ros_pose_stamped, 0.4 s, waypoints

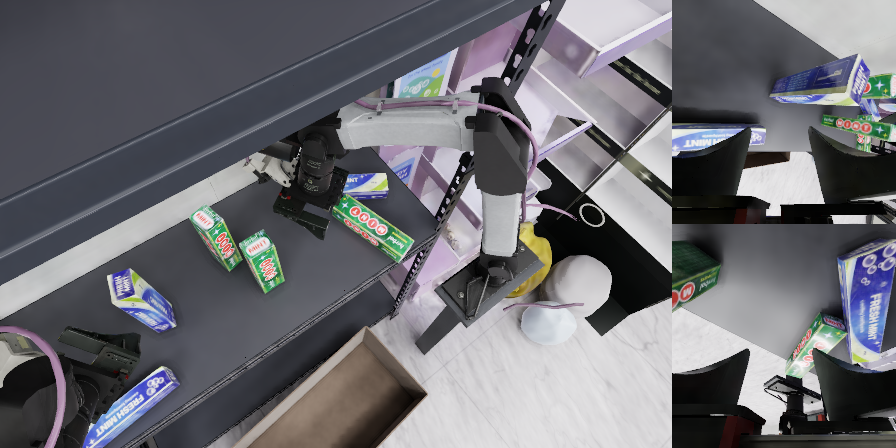R 265 -168 100, 4 16 -99, 58 -81 -10, 85. L 222 248 157, 76 -19 -63, 19 -86 48, 77. Camera -60 40 795, 38 -27 -88, -58 -81 0
right_pose: {position: {x: 0.2648, y: -0.1677, z: 0.0998}, orientation: {x: -0.951, y: -0.299, z: -0.045, w: 0.069}}
right_gripper: {position: 0.0853}
left_pose: {position: {x: 0.2225, y: 0.2483, z: 0.1569}, orientation: {x: 0.882, y: 0.190, z: 0.387, w: 0.190}}
left_gripper: {position: 0.0771}

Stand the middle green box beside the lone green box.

right_pose: {position: {x: 0.2256, y: -0.2072, z: 0.1132}, orientation: {x: -0.975, y: -0.223, z: -0.012, w: 0.002}}
right_gripper: {position: 0.0859}
left_pose: {position: {x: 0.2207, y: 0.2488, z: 0.1413}, orientation: {x: 0.877, y: 0.114, z: 0.448, w: 0.129}}
left_gripper: {position: 0.0777}
